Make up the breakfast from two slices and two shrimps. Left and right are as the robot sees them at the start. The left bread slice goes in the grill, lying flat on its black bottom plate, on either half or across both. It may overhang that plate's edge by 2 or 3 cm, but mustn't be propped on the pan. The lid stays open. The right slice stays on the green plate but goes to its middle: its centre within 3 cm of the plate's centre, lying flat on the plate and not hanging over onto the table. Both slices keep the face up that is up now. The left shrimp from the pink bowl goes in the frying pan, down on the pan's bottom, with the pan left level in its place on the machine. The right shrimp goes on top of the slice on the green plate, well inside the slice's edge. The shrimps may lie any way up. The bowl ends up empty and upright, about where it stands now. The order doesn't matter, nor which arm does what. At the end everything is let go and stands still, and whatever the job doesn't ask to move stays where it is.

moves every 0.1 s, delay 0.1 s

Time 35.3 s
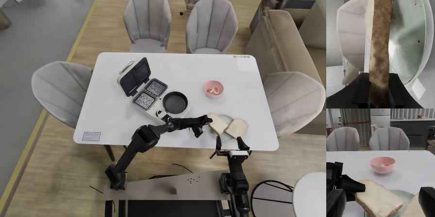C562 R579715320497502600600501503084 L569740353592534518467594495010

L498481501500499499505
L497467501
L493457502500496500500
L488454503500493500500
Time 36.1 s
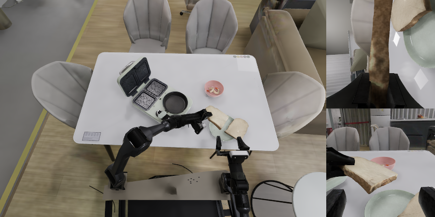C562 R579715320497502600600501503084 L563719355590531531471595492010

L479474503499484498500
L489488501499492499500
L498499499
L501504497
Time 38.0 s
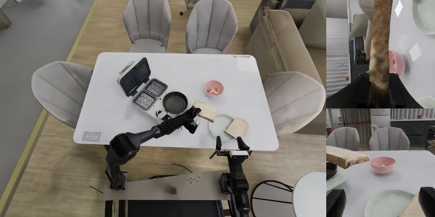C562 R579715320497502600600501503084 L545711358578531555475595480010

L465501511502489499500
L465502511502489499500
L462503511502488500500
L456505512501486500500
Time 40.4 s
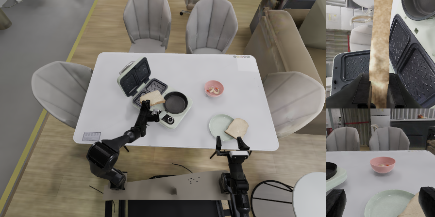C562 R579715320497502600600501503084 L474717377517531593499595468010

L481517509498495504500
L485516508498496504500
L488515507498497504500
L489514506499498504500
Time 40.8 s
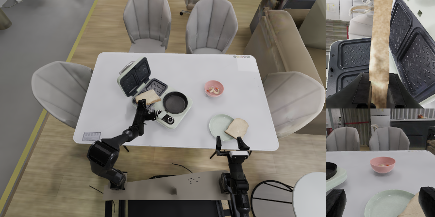C562 R579715320497502600600501503084 L468719379511532594501595468010

L490513506499498504500
L490513506499498504500
L491514506499498504500
L492513505499499503500
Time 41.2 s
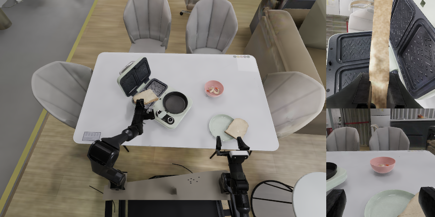C562 R579715320497502600600501503084 L465719380507532594501595468010

L495512504499500503500
L497512503498500503500
L500512503498501504500
L500512503498501504500
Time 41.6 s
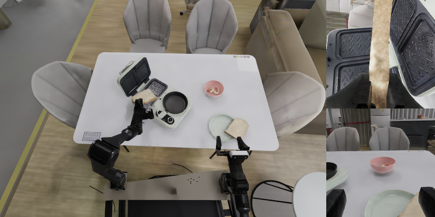C562 R579715320497502600600501503084 L463720380506532595503595468010

L500511503498502504500
L501511503499502504500
L501511503499502504500
L501511503498502504500
L501512503498502504500
L501511503499502504500
L501511503499502504500
L501511503498501504500
L501511503498501504500
L501518514496502505500
L501524524493503506500
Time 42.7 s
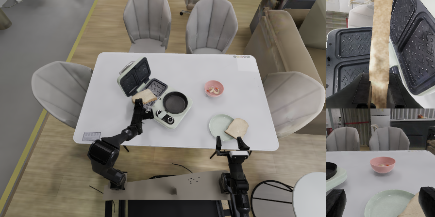C562 R579715320497502600600501503084 L463720381505532595502595468010

L502529529492503506500
L502532528492504507500
L502532522495504506500
L502531518497503505500
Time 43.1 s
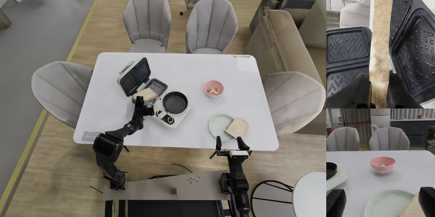C562 R579715320497502600600501503084 L463726388505538592500593462010

L503523514495504504515
L503514512493506503515
L503509511491507503524
L503510510488508504516
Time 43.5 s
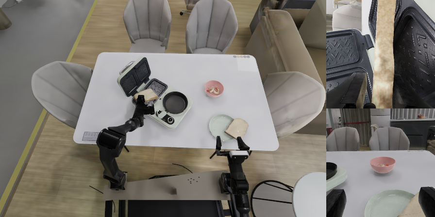C562 R579715320497502600600501503084 L464731392507543590497590457027

L504510508488509504523
L503510508488509504516
L500510497491507504508
L496511487494504504500
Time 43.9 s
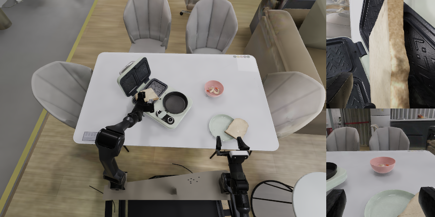C562 R579715320497502600600501503084 L465732394513552584493585448054

L493512479496503504500
L492514476497502503500
L491513475497501503500
L491512476498501502500
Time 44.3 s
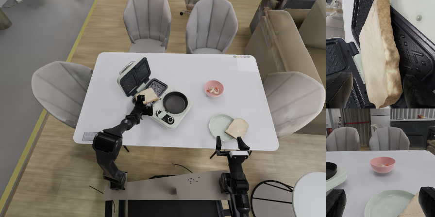C562 R579715320497502600600501503084 L464734387514556582490583445054

L490505471501502502500
L489499466503503501500
L489494463506504501500
L489492462507505501500
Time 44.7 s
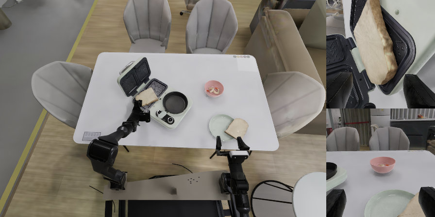C562 R579715320497502600600501503084 L460731377515553583490585448054

L492495470506505501500
L494497473506505501500
L495499476505504500500
L496501477505503500500
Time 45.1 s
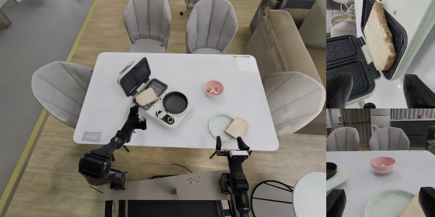C562 R579715320497502600600501503084 L458726366519545587488589457054

L496503481503503500500
L497505485502503501500
L498506489501503501500
L499502492501501499500
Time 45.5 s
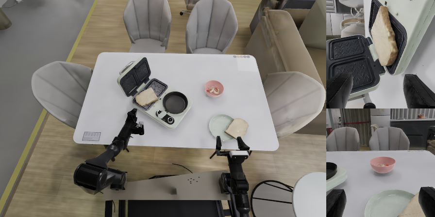C562 R579715320497502600600501503084 L456722360522538590489592463054

L498496494500499497500
L498500498499499497500
L498508500497499499500
L499514502495499500500
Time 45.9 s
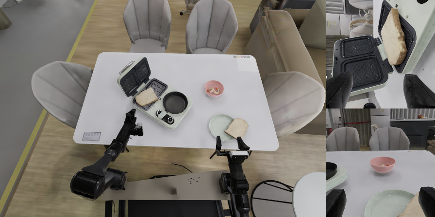C562 R579715320497502600600501503084 L456717357523532592492595468054

L499516502495500501500
L499516502495500502500
L499516502495500502500
L500516502495501502500
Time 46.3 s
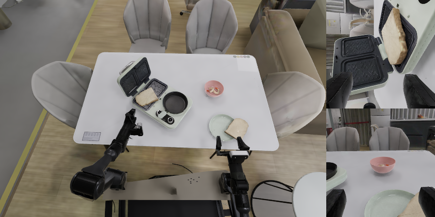C562 R579715320497502600600501503084 L456717357523532592494595468054

L500516502495500502500
L500516502495500502500
L500516502495500502500
L500516502495501502500
L500516502495501502500
